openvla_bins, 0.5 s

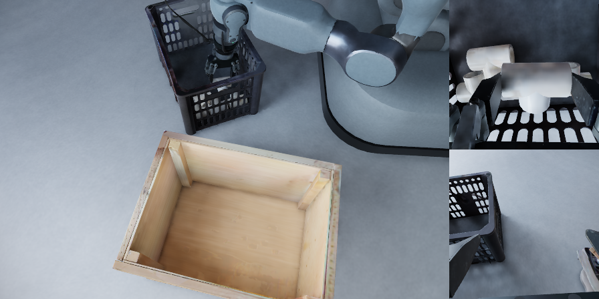R 78 -717 887, -79 41 45, -21 -88 43, 101. L -12 -222 976, -9 42 90, 97 -17 17, 60. Camera 862, -2 -46 -89

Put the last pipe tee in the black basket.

128 128 128 128 128 128 255 133 129 139 131 132 107 125
